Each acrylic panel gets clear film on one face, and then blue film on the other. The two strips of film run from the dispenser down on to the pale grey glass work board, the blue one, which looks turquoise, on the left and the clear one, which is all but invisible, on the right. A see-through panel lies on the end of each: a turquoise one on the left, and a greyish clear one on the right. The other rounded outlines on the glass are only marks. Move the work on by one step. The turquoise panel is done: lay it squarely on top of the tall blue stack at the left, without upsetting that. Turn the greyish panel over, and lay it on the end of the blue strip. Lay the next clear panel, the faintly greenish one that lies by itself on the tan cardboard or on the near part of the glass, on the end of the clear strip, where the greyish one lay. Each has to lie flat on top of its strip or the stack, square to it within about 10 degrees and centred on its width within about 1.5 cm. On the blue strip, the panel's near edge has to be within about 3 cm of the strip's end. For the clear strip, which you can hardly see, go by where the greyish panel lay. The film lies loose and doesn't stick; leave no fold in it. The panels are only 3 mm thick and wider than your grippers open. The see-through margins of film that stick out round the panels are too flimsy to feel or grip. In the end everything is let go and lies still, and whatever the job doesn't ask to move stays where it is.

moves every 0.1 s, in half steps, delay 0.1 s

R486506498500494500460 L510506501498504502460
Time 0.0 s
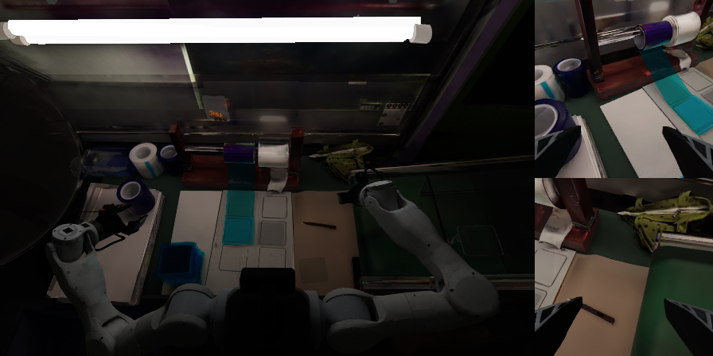C558 R571753386489583554597498524080e611692282 L372750370544558569584500446080e382741263

R469514496500488500460 L520514501497510504460
R447524493498480498460 L539526505495516509465
R430532491496474497460e480452535 L551534505493522511483e485468490
R409546486495466495467e471444552 L565544505492528515493e479456493
R399552483495460493485 L573558502488532518500
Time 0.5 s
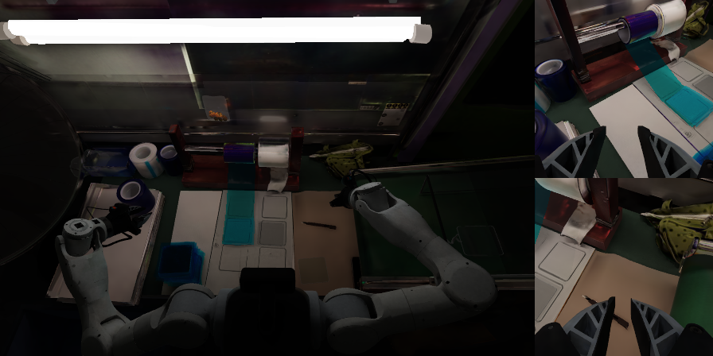C558 R558757386480583552592498539008e609686287 L381755371548563561576504436031e380737264

R392560478493456493500 L581562503488534518500
R390564478493456493500 L579560505490532517500
R390568478491458493500 L579560503490532515500
R392570480493458495500 L577560504490534515500e477442539
R394572480493458495500 L575562504490534517500e476424550
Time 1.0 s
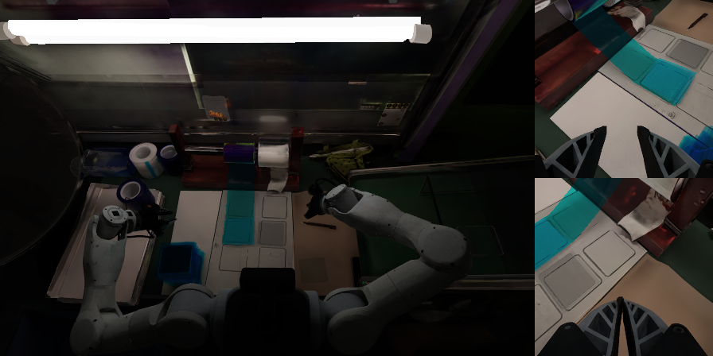C558 R530770382466585539571496571000e598678306 L401770373553575540553508416030e376726270

R396572478493460493500 L575568500488532518500
R394574480493460495500 L573570500488532518500
R394576478493460495500 L566572499489532520500
R398578477493460495500 L557582492487530522500
R396578478493460495500 L563590489487530520500
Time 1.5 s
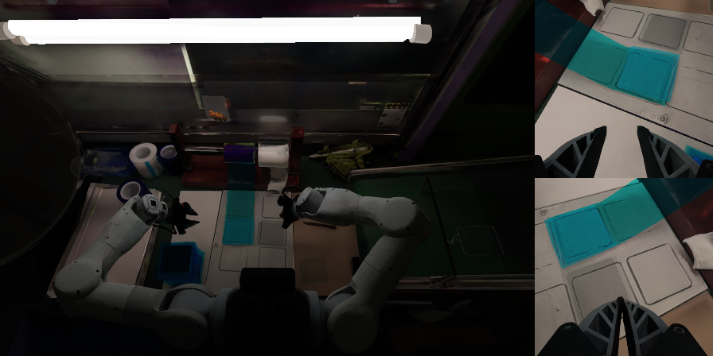C558 R503786379458588522541497591000e579681327 L420785376549584521526508404030e375696293

R400580479495462495500 L566584495488530516500
R400580479496462497500 L566580497488530516500
R417570481496468497500 L554568499492524513500
R431560483496476497500 L544556500493518509500
R450542487498484498500e429518516 L528540500495512507500
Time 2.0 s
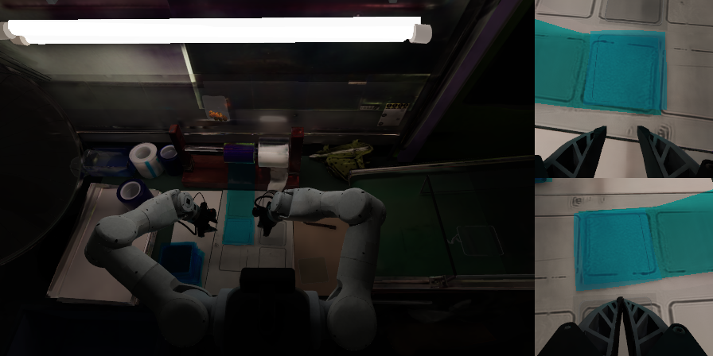C558 R481804376456590506511499599000e558691340 L436804376540592502501502400030e389690319

R464530489498488500500e443506510 L522528501499510504500
R485514496500492498500 L510514503
R494504501 L504504501
hold
hold
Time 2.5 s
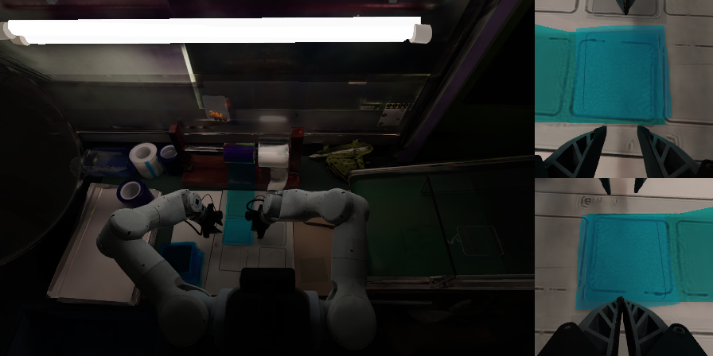C558 R475808375456590502504500600000e548694342 L439809376537593499496500400030e393693325

hold
R502516500 L498514500500498500500
R504528501500498500500 L494528499
R504522499 L496520497
R502520498e476500501 L498518500500498500500
R500520502500496500500e470498502 L498520502
R501518504 L498520498498498500500
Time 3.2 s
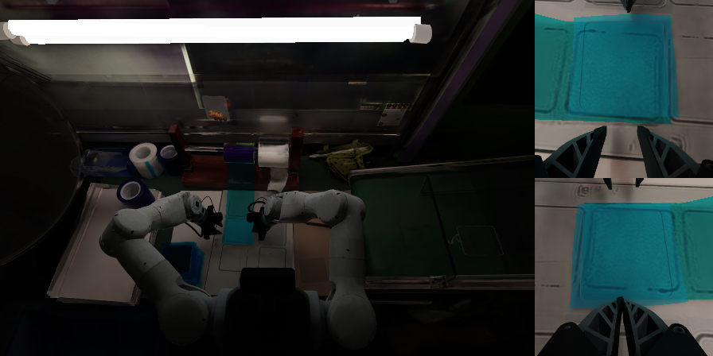C558 R476814375456590501503501600000e546696343 L438814376537593499497501400030e394695326

R499514504 L498516498e514500512
R502512498 L498510500e514494512
R500510498e478494499 L494510499500498502500
R500510500e474494500 L496508503
R499506504 L498508498
